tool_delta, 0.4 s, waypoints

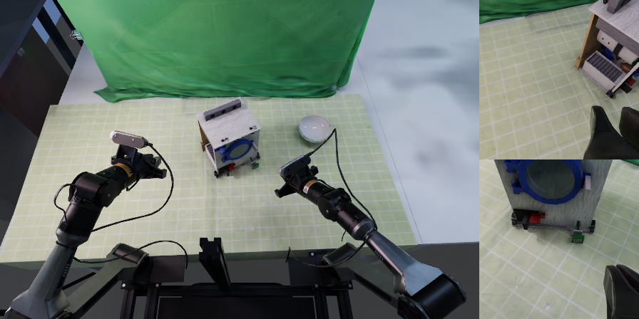R 139 764 382, -42 61 67, 83 -3 55, 1. L -229 648 365, 25 69 68, 95 -3 -31, 18. Camera 934, 0 87 49, 100 0 0

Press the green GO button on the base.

R474502556498501497499 L500500500500500501499
